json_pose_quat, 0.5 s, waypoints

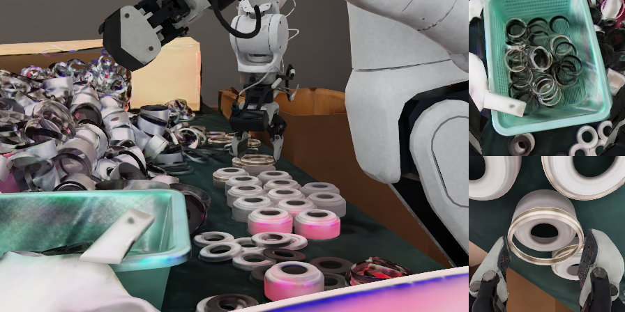R 190 -165 43, 0 0 -100, 87 -50 0, 70. L 461 357 282, 80 -20 -57, -23 -97 2, 120. Camera 472 1114 317, -18 -96 -20, -98 18 0
{"right": {"position": [0.190, -0.165, 0.043], "rotation": [0.001, 0.866, 0.500, 0.001], "gripper": 0.070}, "left": {"position": [0.461, 0.357, 0.282], "rotation": [0.061, 0.882, -0.097, 0.457], "gripper": 0.120}}

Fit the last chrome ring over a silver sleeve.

{"right": {"position": [0.189, -0.165, 0.029], "rotation": [0.001, 0.866, 0.499, 0.001], "gripper": 0.055}}
